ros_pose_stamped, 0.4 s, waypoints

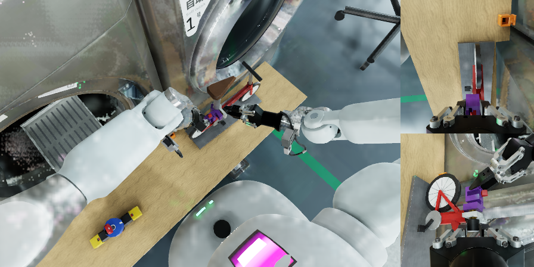R 391 -284 408, 84 39 -38, 42 -2 91, 24. L 413 -200 411, -4 -47 -88, 100 -7 -1, 25. Camera 203 13 1180, 23 -20 -95, -66 -75 0
right_pose: {position: {x: 0.3912, y: -0.2838, z: 0.4083}, orientation: {x: 0.510, y: 0.654, z: 0.497, w: 0.253}}
right_gripper: {position: 0.0243}
left_pose: {position: {x: 0.4134, y: -0.2002, z: 0.4110}, orientation: {x: 0.710, y: 0.661, z: -0.179, w: 0.163}}
left_gripper: {position: 0.0253}

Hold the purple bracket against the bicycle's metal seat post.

right_pose: {position: {x: 0.3913, y: -0.2816, z: 0.4128}, orientation: {x: 0.583, y: 0.680, z: 0.420, w: 0.145}}
right_gripper: {position: 0.0078}
left_pose: {position: {x: 0.4133, y: -0.2003, z: 0.4110}, orientation: {x: 0.710, y: 0.661, z: -0.179, w: 0.162}}
left_gripper: {position: 0.0096}
